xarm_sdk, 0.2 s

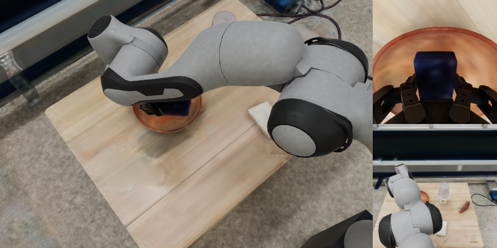R 669 161 42, -25 -23 -94, 70 -71 -1, 54. Camera 213 420 890, 37 -29 -89, -64 -77 -2
arm.set_servo_cartesian([669.0, 161.0, 41.6, -179.4, 19.8, 44.7])
arm.set_gripper_position(544)

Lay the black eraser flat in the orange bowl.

arm.set_servo_cartesian([672.7, 161.1, 43.6, -179.5, 19.7, 45.2])
arm.set_gripper_position(146)
